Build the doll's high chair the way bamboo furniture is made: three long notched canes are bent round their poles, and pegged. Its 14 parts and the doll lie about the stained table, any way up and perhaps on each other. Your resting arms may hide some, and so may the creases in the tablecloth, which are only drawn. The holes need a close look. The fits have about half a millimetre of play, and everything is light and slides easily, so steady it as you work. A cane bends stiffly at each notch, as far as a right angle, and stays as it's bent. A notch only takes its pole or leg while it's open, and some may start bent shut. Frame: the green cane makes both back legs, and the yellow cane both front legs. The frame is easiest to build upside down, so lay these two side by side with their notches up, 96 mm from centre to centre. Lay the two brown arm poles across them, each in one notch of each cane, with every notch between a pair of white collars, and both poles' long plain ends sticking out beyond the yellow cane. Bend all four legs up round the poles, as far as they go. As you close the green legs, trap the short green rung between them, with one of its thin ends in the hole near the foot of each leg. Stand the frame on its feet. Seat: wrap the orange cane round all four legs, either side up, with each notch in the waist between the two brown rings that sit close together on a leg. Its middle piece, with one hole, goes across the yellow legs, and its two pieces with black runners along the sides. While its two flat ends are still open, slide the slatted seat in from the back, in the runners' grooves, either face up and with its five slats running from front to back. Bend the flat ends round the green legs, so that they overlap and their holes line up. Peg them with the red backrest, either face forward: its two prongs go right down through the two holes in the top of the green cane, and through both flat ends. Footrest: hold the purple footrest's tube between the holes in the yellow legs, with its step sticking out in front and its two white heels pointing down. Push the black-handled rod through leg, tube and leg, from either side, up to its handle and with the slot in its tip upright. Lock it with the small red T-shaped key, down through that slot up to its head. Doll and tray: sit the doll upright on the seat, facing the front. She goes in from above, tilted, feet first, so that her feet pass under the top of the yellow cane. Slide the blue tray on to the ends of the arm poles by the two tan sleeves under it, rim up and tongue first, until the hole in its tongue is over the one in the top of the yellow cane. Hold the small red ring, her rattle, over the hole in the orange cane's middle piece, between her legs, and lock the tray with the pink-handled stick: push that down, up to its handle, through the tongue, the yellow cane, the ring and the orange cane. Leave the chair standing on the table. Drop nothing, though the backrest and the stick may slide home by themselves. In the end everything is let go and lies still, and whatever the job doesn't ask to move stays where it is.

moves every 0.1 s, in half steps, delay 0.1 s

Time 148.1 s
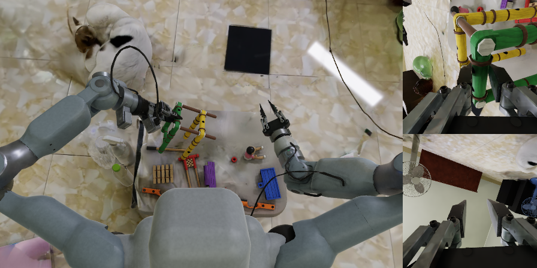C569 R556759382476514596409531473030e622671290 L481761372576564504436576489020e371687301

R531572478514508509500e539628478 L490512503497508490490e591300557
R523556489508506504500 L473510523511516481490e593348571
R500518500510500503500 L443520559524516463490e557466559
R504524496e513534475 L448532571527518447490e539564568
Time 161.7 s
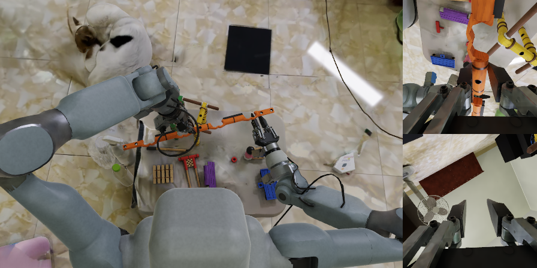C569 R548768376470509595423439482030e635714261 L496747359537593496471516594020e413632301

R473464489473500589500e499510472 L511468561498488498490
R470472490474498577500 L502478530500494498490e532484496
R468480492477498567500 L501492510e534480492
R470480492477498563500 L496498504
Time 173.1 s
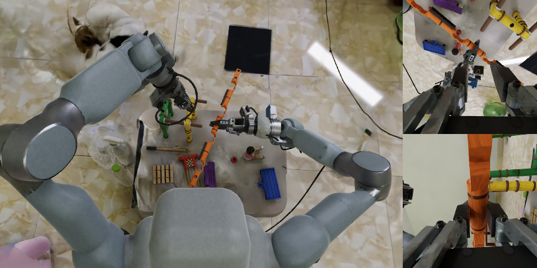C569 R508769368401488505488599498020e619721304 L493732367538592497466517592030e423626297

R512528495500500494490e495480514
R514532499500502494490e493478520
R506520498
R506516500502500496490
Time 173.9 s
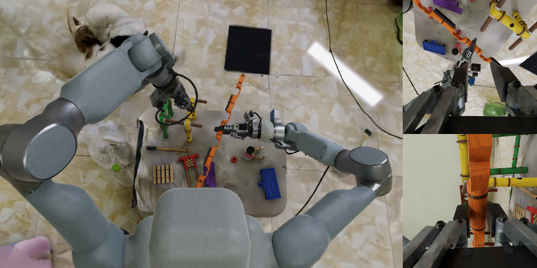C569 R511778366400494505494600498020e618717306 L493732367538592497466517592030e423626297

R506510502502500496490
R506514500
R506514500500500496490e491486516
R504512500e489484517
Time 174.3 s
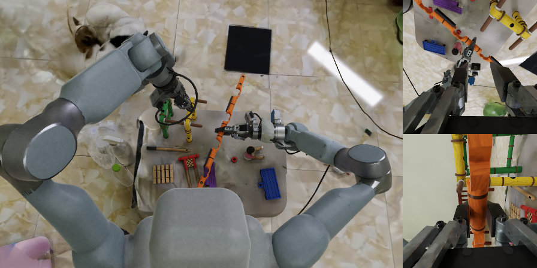C569 R512780365400495505495600499020e617716308 L493732367538592497466517592030e423626297

R502506502
R502500504
R502496504
R500496504
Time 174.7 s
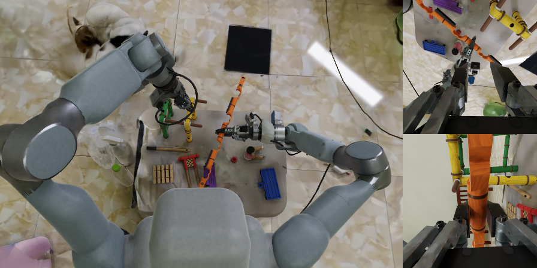C569 R513781365400496504496600499020e616715310 L493732367538592497466517592030e423626297

R500496504
R500496504
R500498504
R500498502
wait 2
L492510504500492502500
L484522509500482504500
L463548514500464508500
L447566517501448510500
L435580515499442514500
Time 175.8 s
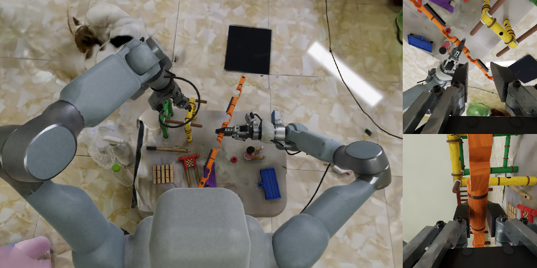C569 R513781366400496504496600499020e616715310 L487740372534594508442514580030e424625297

L433584515499440514500e532494506
L433586519499440514500
L433586517499440514500
L435584517499442514500e514520539
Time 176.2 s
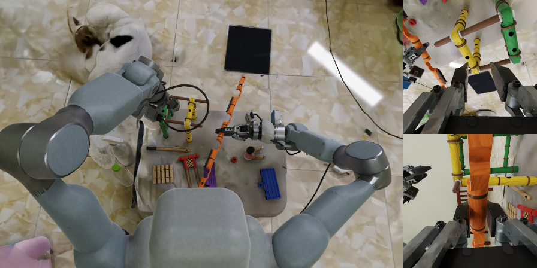C569 R513781366400496504496600499020e616715310 L474756378519596522411508546030e429625299

L437580515499444514500e493532550
L464558506498462508500
L482538501498480506500
L490518503500490502500e477516517
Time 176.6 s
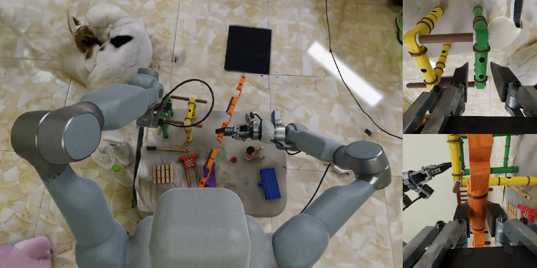C569 R513781366400496504496600499020e616715310 L465768382505597526401501517030e431629305

L494508500e467512510
L504502496
L504502496
hold
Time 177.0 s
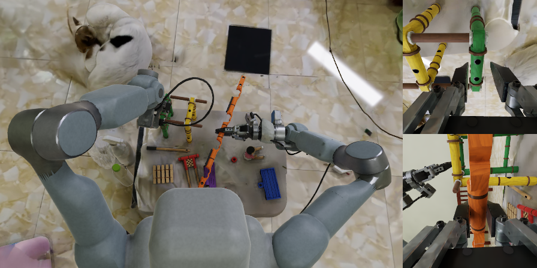C569 R513781366400496504496600499020e616715310 L464768382505597526401501516030e429631307

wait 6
L502512504498502502500
L502524506
L504526506500504502500e461532528
L504520506e449534525
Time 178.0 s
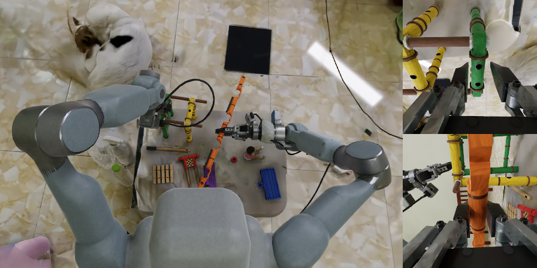C569 R513781366400496504496600499020e616715310 L463772382503597525402498518030e428633309

L510510503
L506508504
L502510506e475520513
L500514506e469526514
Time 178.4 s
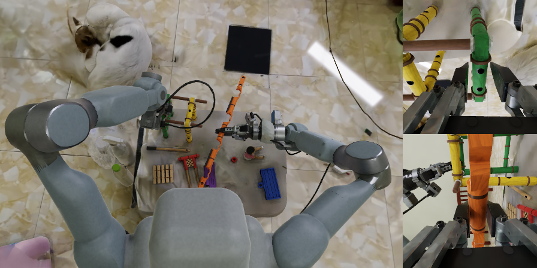C569 R513781366400496504496600499020e616715310 L464775383503597525402499518030e422637313

L506514504
L504510506
L500504504500500500480
L500500504500500500480e490508503
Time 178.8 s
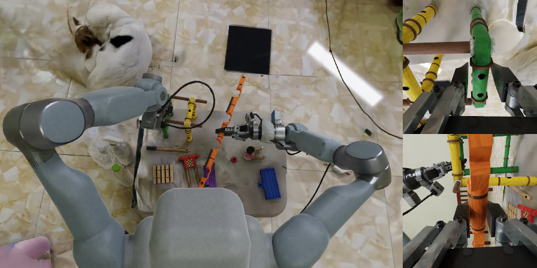C569 R513781366400496504496600499020e616715310 L465777383504597525402499518024e419640315

L502498502500500500486e490506501
L502498502500500500490
L502498502500500500490
L500500502500500500490
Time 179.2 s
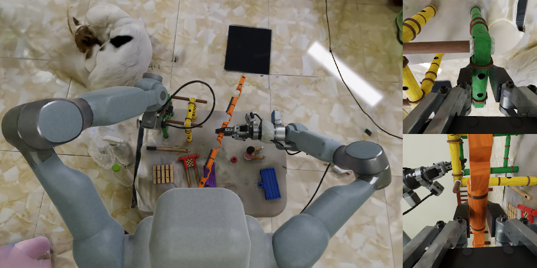C569 R513781366400496504496600499020e616715310 L465777384504597525402499518020e418641315

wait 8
L500490500
L500480500
L518476497500508500490
L532480494500516500490e490502497
L536484494502516500490e488506499
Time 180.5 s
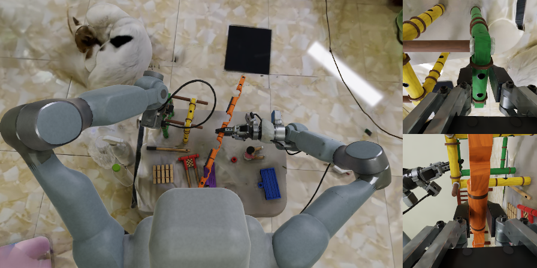C569 R513781366400496504496600499020e616715310 L468774383504597524403498524020e418640314

L526490493500510498490
L520498491500510498490
L518504493500508500490
L518506493500506500490
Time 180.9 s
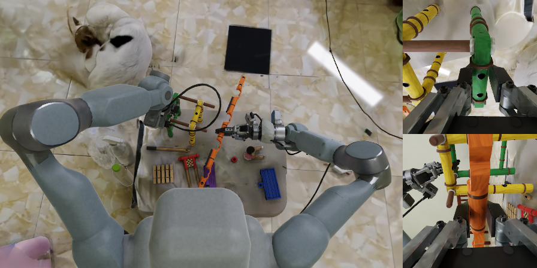C569 R513781366400496504496600499020e616715310 L472773382507597524405499531020e417641314

L516504493500508500490
L514504495500508500490
L516504493498506500490
L514504495498506500490e494510508
